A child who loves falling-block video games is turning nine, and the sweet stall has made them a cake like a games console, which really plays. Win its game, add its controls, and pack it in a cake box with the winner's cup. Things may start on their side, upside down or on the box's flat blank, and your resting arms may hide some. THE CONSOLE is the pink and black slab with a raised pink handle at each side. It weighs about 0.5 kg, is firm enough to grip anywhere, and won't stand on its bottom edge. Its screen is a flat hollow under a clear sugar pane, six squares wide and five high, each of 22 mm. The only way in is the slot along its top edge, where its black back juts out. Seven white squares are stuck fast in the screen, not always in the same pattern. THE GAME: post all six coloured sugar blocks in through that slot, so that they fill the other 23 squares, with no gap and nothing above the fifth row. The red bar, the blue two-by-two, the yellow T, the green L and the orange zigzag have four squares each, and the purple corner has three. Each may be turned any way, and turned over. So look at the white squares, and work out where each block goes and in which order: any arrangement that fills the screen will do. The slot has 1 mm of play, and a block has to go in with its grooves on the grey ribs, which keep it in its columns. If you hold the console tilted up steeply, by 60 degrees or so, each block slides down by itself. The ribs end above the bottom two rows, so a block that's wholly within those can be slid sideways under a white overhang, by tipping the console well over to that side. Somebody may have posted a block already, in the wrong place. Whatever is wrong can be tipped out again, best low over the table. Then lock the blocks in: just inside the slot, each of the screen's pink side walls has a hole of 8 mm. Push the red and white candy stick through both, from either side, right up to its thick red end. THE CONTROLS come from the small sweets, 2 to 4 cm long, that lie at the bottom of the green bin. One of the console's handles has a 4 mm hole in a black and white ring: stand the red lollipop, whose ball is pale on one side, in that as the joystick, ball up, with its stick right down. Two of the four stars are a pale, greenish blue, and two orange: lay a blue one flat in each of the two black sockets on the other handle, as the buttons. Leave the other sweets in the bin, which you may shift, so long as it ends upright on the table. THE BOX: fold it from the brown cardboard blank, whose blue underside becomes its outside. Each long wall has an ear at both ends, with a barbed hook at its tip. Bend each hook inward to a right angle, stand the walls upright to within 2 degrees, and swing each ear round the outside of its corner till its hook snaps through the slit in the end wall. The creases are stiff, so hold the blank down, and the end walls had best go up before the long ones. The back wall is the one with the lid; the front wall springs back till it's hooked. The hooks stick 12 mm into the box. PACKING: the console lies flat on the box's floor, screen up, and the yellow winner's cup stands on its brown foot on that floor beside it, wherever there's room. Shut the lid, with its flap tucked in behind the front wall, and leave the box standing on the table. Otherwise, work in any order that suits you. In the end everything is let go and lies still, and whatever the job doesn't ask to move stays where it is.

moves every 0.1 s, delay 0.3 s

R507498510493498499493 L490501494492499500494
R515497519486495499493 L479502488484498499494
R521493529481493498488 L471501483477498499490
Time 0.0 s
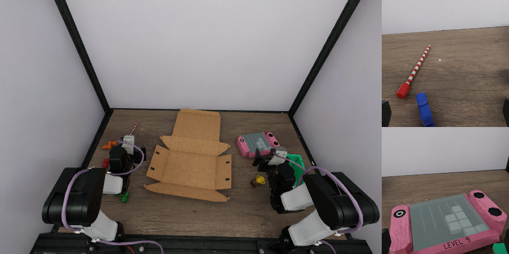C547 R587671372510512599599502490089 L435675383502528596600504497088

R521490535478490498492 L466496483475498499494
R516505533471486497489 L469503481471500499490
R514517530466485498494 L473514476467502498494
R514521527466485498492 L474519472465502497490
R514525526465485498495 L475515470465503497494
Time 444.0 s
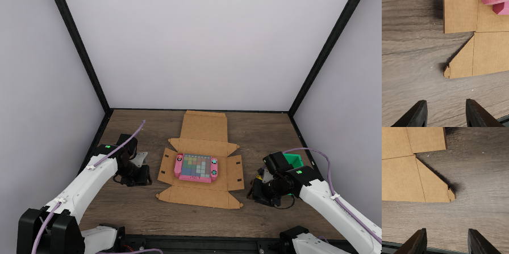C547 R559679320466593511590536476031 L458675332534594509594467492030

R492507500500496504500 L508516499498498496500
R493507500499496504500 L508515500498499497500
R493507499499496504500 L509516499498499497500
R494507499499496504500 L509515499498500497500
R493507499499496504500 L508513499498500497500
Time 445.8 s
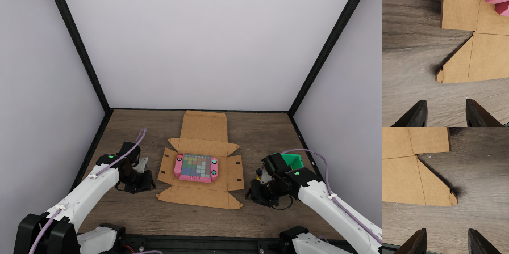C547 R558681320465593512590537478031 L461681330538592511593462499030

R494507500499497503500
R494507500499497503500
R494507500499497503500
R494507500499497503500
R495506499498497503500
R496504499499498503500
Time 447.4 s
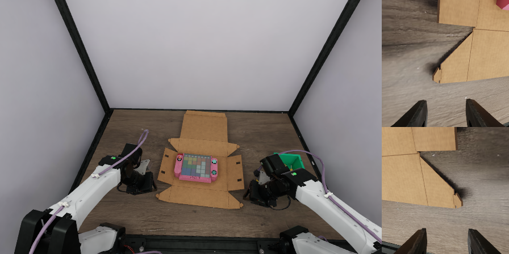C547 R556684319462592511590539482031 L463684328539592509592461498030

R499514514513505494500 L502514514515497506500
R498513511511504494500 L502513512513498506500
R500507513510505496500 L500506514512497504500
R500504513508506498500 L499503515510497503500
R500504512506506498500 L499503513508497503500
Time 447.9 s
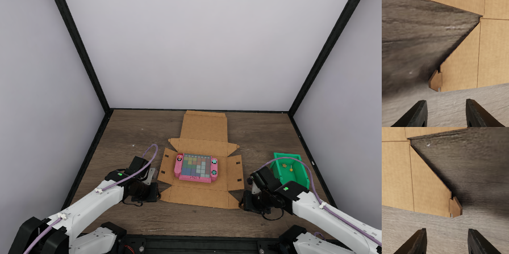C547 R554692317468593517594534492031 L465692326535592518594467491030

R500506509504505499500 L500505511506497502500
R499507508503505498500 L500506509505498502500
R500508507503505498500 L500507508504498502500
R500505507503504499500 L499505508504498502500
R501502507503504499500 L499503508503498502500
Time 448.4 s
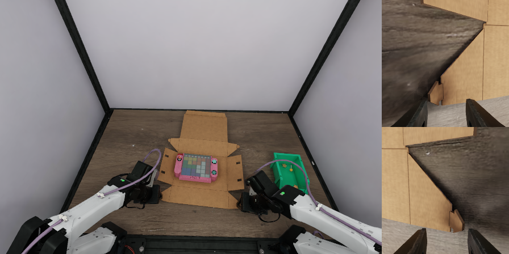C547 R553695319470593523594532493031 L466695327533591524594468490030

R502500507503505499500 L498500508503498502500
R502499506502504499500 L498500507503498503500
R503500506502504499500 L497499506503499503500
R503500505502504499500 L497499506503499503500
R503500505502504499500 L497499506503499502500
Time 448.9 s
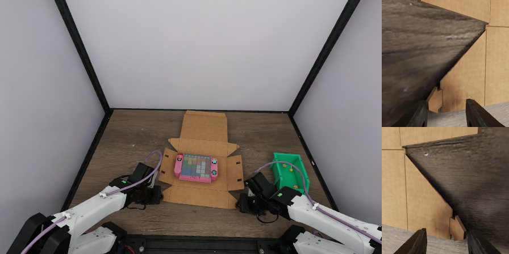C547 R552697319470592524594532493031 L467697328534591525594468490030

R503500504502504498500 L497499506503499502500
R503499505502504498500 L497499506503499502500
R503499505502504498500 L497499506503499503500
R503499505501504499500 L497499506503499503500
R503499505501504499500 L497499506503499502500
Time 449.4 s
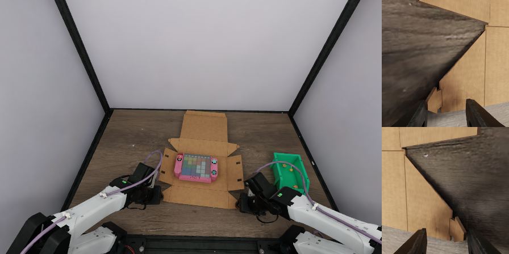C547 R552697319470592524594532493031 L467697328533591525594468490030

R503499505501504499500 L498499505502499502500
R502499504501503499500 L498500505
R502499504501503499500 L498500504
R502499504501503499500 L498499504
R502499504501503499500 L498500504
R502499504501503499500 L498500504
R502499504501503499500 L498500504
R501499504501503499500 L498500504
R501499504 L498500504
R500498503 L498500504
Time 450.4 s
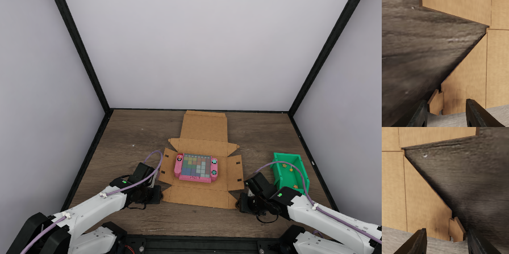C547 R552697319471592525594532493031 L467697328533591527595469490030

R499498503 L499499503
R499497503 L500499502
R499497503 L500498502
R499497503 L500498502
R499497502502500500495 L501498501501500500495
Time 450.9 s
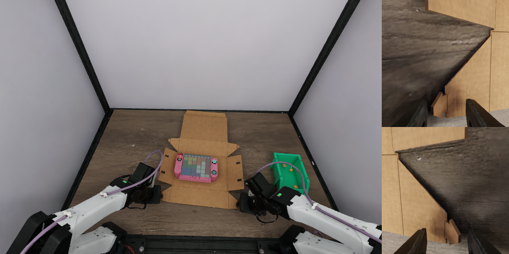C547 R553698319472593525595531490031 L466697329531591527595470490030

R499497502502500500495 L501498501501500500495
R499498502501500500492 L501498501501500500492
R499497502501500501492 L500498501501500499492
R498497502501500501492 L500498502501500499492
R498497502501500501492 L501498501501500499492
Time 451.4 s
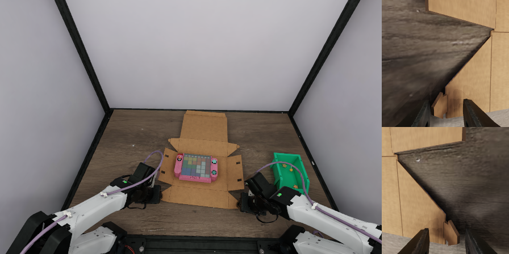C547 R553698320473593526595530490027 L466697329531591528595471490025

R498497502501499501492 L501498501500500499492
R498497502501500501492 L502498501500500499494
R498497502501500501494 L501498501500500499495
R497497501501499501495 L502498501500501499495
R498497502501500501495 L501498501500500499495
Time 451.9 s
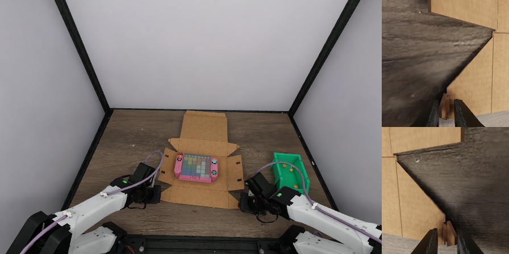C547 R553698320473593526595530490013 L466697329530591528595472490010

R498497502501500501495
hold
hold
L501498500500500500506
hold
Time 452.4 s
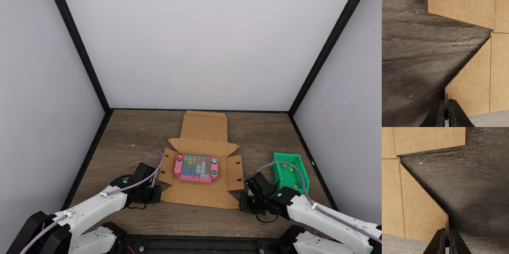C547 R553697320472592526595531490002 L466697329531591528595471490003

R500495502494500496506 L501495501495501504500
R501492503489500493500 L501492502490500509500
R500489504483499489500 L501489504484501513500
R500489504480498489500 L501487504482502515500
R500488504480497489500 L501485504482502515500
R500488503479496490500 L501485502482502515500
R500488502479495490500 L500486502481503516500
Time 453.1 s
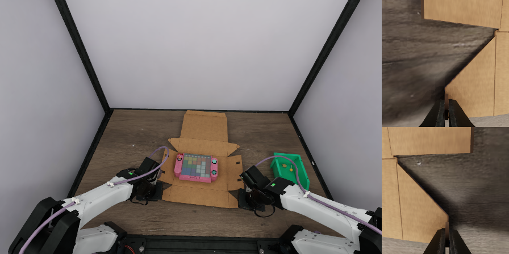C547 R553696321480597515597522487002 L467696330522596518597479492003

R500488502478494490500 L500486502481504515500
R500489502478494491500 L500487502480505515500
R500489502478493491500 L500487502480505515500
R500490502478493492500 L500488501480506514500
R500490502479492492500 L500488501481506514500
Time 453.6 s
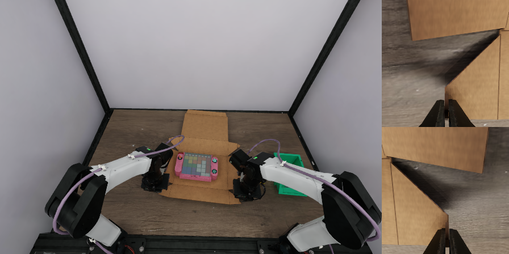C547 R553692324496599488599502487002 L467692333502600495599498490003

R500492500485494496500 L499491499487504509500
R500494498491496499500 L499493498492503505500
R500496497495498501500 L499496496496501502500
R498497498497499502500 L500496498
R498497498497499502500 L501496497
